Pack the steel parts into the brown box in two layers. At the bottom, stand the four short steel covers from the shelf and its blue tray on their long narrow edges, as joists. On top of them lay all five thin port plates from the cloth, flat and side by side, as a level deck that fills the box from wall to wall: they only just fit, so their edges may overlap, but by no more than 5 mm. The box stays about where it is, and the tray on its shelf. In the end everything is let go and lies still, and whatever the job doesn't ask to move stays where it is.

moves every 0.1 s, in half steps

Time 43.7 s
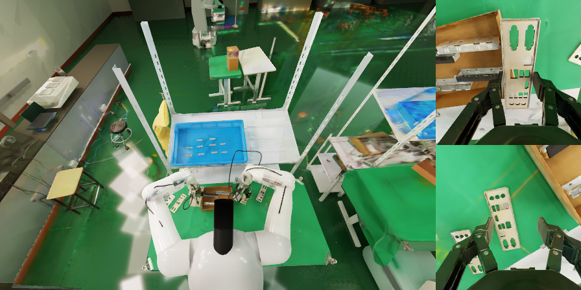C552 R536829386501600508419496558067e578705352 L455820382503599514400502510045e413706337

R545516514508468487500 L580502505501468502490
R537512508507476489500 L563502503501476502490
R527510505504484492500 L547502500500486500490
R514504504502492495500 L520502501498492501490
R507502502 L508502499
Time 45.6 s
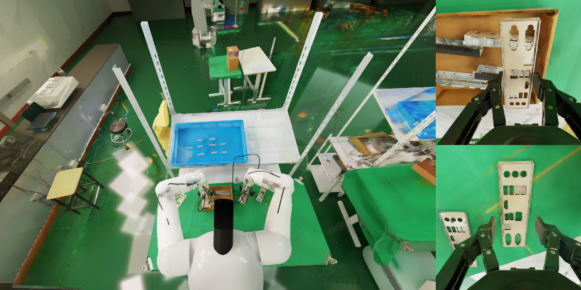C552 R546839392506599513410500544059e578712351 L468826382501599514400502494045e425710343

R504520505 L494526502
R499516503 L494524502
R501514504 L495518504
R501512502 L497516503
R501508502 L497510503
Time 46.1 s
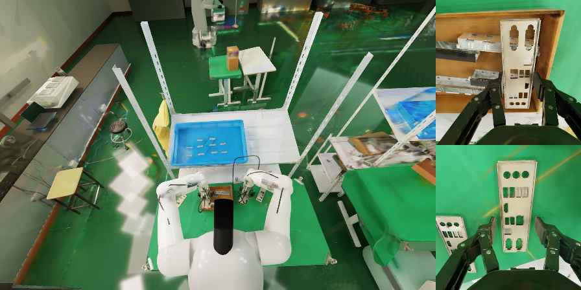C552 R546843393506599513410500544059e577714351 L467831382501599514400502493045e426713342

R501506502 L498510501
R501508502 L499512503e504520499
R501510502 L498516501e504524499
R501506502500500500460 L498510501501500502514
R501502502500500500460 L496502501501500502506
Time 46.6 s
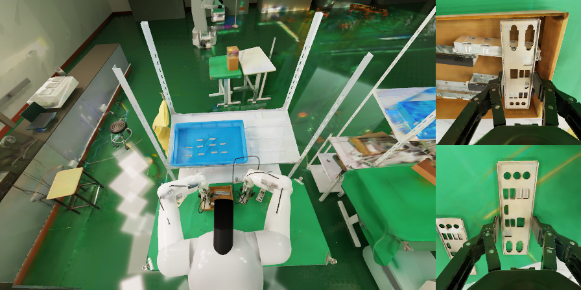C552 R546844392506599512410500545048e577715351 L467833382500599514400501493049e426716342

R497502503500500500460 L499500503500500500505
R495500504501500502460
R495500504501500502460
R496500501501500502460
R496500501
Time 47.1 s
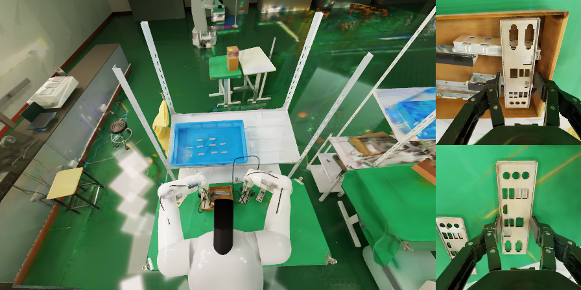C552 R546844393506599513410500544046e577715351 L467833382500599514400501494052e426716342

R496500501
hold
hold
L500476500
L500452500
R499482503 L491438503500502500500
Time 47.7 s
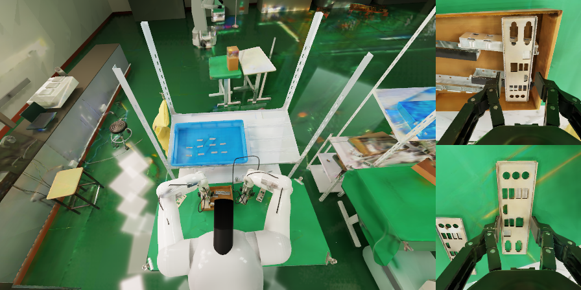C552 R546844392506599513410500544046e577714351 L467828382500599514400501494052e424713342

R499462503 L480440499501504502500
R494432500502498499490 L453460493501512502500
R487416498500494500490 L432480488498518501500
R466420495500488500490 L399496485496522499505
R453434493500484500490 L388502483495526498505
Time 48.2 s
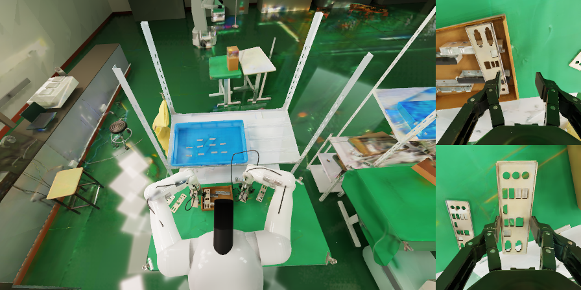C552 R542827392506599513408500539046e577705352 L451821380502599512401501511054e411708336

R424456485501474502490 L379508482497526499508
R409470484501470502490 L383510480499526498505
R401488478500466500490 L384516478502526499507
R397496479500464500490e440514515 L383520480504526499505
R402500480500464500490e441520513 L386524479504526499507
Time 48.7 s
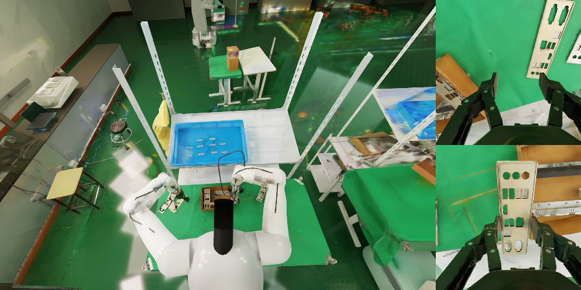C552 R519823387501599514401499512046e565702356 L422825375506599512408501539064e392710321

R408502480500468500490 L389526480502522499500
R430500487500476500490 L416522483500516500500
R447500489501482502490 L439516490500512500500
R475500494501492502490 L475508496502506499500
R489500498 L490504497
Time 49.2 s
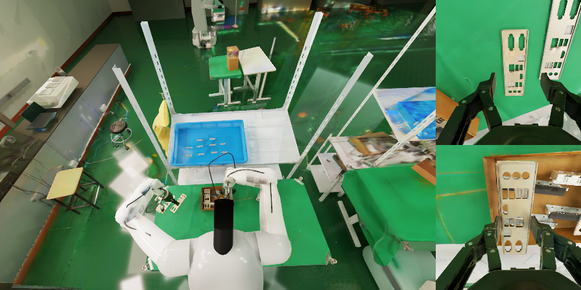C552 R506823384498599514400499496046e556704357 L406829372508599512413501550067e385712313

hold
hold
hold
hold
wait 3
L507512508
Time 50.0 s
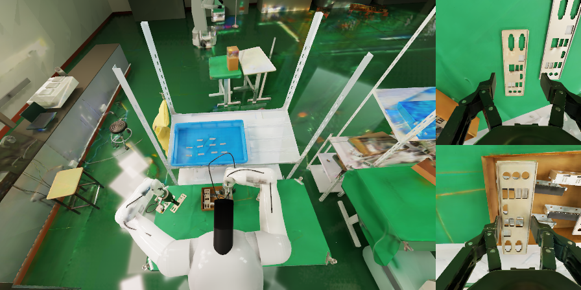C552 R505823384498599515400499496046e556704357 L406829372508599512413500549067e386713313

L512526517
R501516502 L518538521498500501490
R499528503 L517542519498500501490
R501532502 L519538517500500500492
R501518502 L509522507
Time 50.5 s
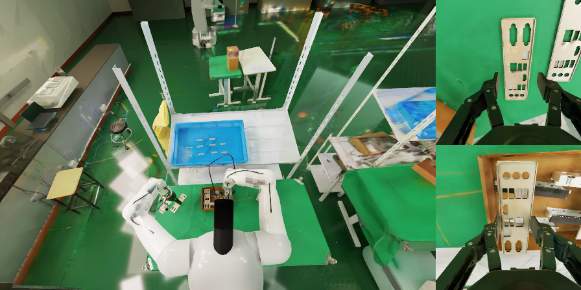C552 R505827384498599514400498496046e556708357 L410837377508599512413501549058e390717317

R503518501 L503516503
R501520502 L501516502
R502522499e497528497 L503518501
R500518500e497528497 L503516501
R500516500 L502514499
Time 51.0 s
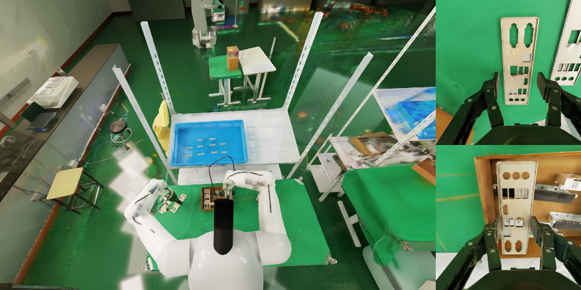C552 R505832385498599515400499496046e555712356 L410841377508599513413501549057e391719318

R500510500 L502508499
R500510500 L500508500
R500512500 L500510500
R502514499 L502510499
R502508499499500498514 L502506499498502501460
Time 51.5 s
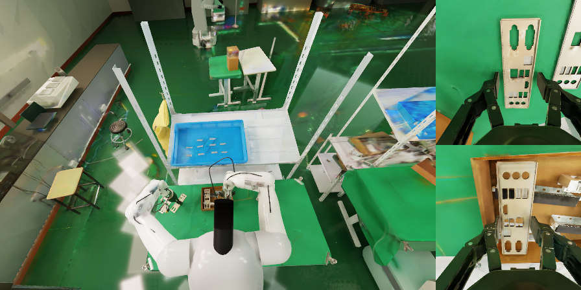C552 R505834385498599515400499496046e555714356 L410843377508599512413500549052e391720318

R500504500499500498507 L502502499498502501460
R502502499500500500505 L504502499500500500460
R502500499 L501502497500500500460
L499502496500500500460
L499502496498500501460
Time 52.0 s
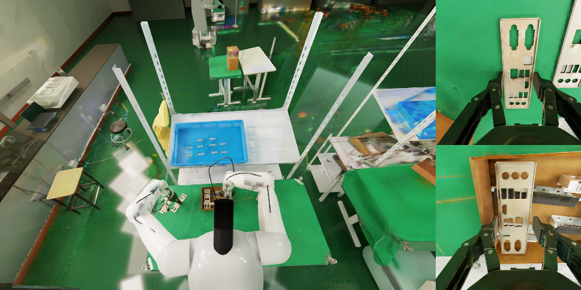C552 R505835385498599515400499495053e555714356 L410843378508599512413501550046e392720319

hold
hold
hold
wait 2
R500478500 L499478498
R500456500 L499456498
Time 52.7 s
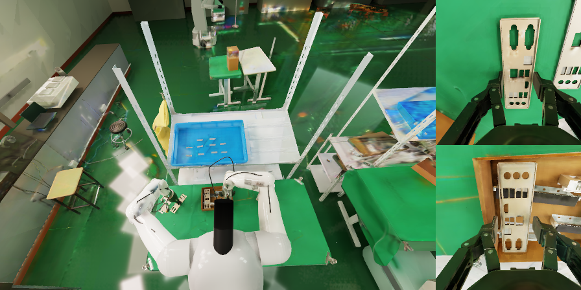C552 R505832385498599514400499496053e556713356 L410841376507599511413501550046e392719319

R507442502 L509422507502498499490
R515440501500502500500 L520402510501494497490
R541460507500510500500 L543408512503490497490
R560480508500514500500 L562424514503486497490
R591494510497520499505 L588452515501484496490
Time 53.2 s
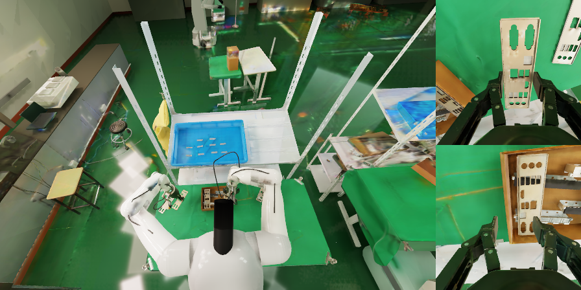C552 R515823386499599514400499503053e564706356 L419822377507599512408502540046e391709320

R606500511495524498505 L609470520501480496490
R615504514497526497506 L621486518501480496490
R615506514497526499500 L621492516501480496490
R617510511500524500506 L621496516501480496490
R617514511500526500505 L622496516501480496490
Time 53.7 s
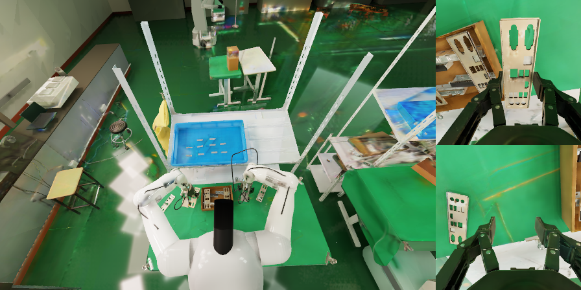C552 R543824389503599512403500524060e582706350 L447820380508599513402506518045e404708332

R617518511502526499506 L622496514501480496490
R615520512504526499500 L622498514501478496490
R612522511504524499506 L619498513501478496490
R608524510502524499505 L615498514501480496490
R586520510500518500505 L591498510501486497490
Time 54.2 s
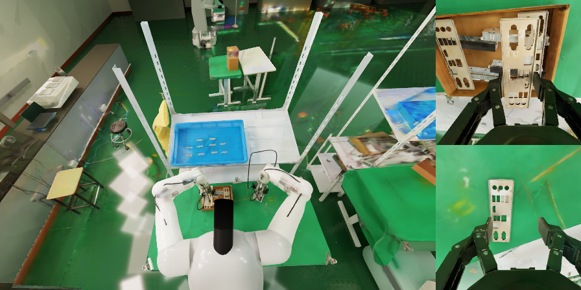C552 R568828392506599513410499543067e596708342 L473820383509599514400509498045e422709342

R563516505500514500500 L568496507501490497490
R529508503500508500500 L536496504
R509502501 L514496504
L504498505
L505498502
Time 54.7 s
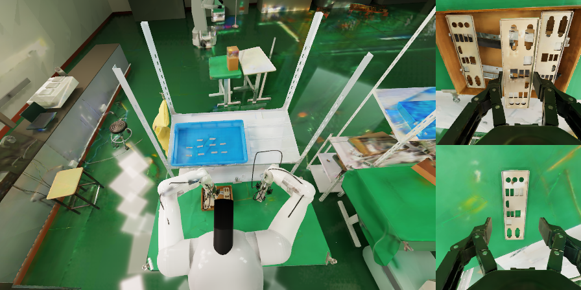C552 R576830393507599513413500548070e599708340 L480820383509599515401510494045e429709344

L505496502
L507496502
L505496502
L503498503
hold
